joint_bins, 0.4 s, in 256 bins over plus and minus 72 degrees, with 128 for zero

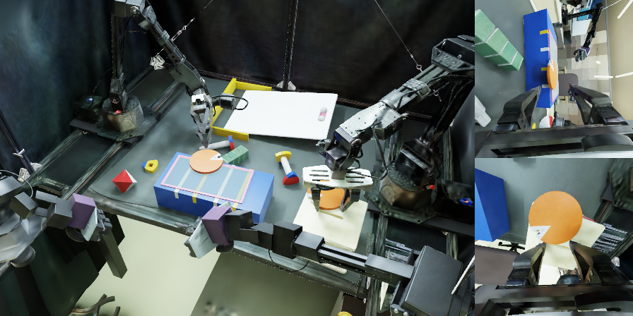R joints 48 -11 33 -1 67 123, -209 -284 122, 1 0 -100, 28 -96 0, 50. L joints 24 11 49 -92 73 67, -75 115 114, -81 -53 -23, -26 -3 97, 62. Camera -799 -279 800, 68 27 -68, 37 -93 0

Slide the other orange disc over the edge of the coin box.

128 128 128 128 128 128 205 128 129 127 129 128 128 255
